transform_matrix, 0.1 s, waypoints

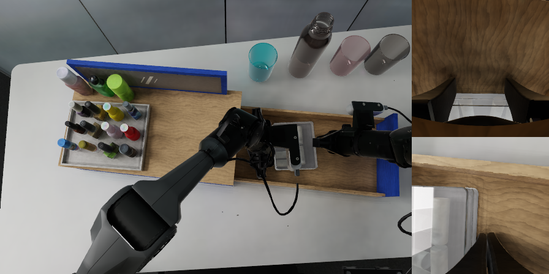R 342 -244 24, 25 42 -87, 5 -90 -42, 0. L 331 -103 22, -2 -30 -95, 100 -1 -1, 61. Camera 196 -1 780, 22 6 -97, -4 -100 -7
right matrix: 0.968 0.046 0.247 0.342 -0.064 -0.905 0.422 -0.244 0.243 -0.424 -0.872 0.024; gripper: 0.000
left matrix: 0.003 1.000 -0.016 0.331 0.953 -0.007 -0.304 -0.103 -0.304 -0.015 -0.953 0.022; gripper: 0.061

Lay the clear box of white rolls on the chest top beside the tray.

right matrix: 0.970 0.033 0.242 0.337 -0.073 -0.907 0.415 -0.241 0.233 -0.420 -0.877 0.020
left matrix: -0.001 1.000 -0.016 0.331 0.955 -0.004 -0.297 -0.105 -0.297 -0.015 -0.955 0.014; gripper: 0.062
